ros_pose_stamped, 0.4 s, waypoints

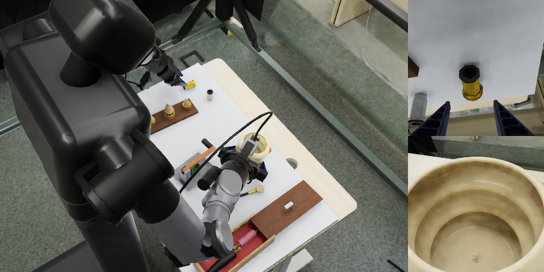R 446 -53 69, 74 46 -49, 44 -88 -16, 99. L 449 354 53, 51 -10 -86, 24 97 3, 45. Camera -134 -641 1369, 32 47 -83, 83 -56 0
right_pose: {position: {x: 0.4455, y: -0.0526, z: 0.0693}, orientation: {x: -0.850, y: -0.156, z: -0.470, w: 0.183}}
right_gripper: {position: 0.0992}
left_pose: {position: {x: 0.4487, y: 0.3541, z: 0.0527}, orientation: {x: 0.121, y: 0.956, z: -0.016, w: 0.266}}
left_gripper: {position: 0.0455}

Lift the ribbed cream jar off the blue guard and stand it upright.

right_pose: {position: {x: 0.4693, y: -0.0577, z: 0.0451}, orientation: {x: -0.824, y: -0.216, z: -0.507, w: 0.132}}
right_gripper: {position: 0.0583}
left_pose: {position: {x: 0.4496, y: 0.3540, z: 0.0484}, orientation: {x: 0.092, y: 0.959, z: -0.025, w: 0.268}}
left_gripper: {position: 0.0451}
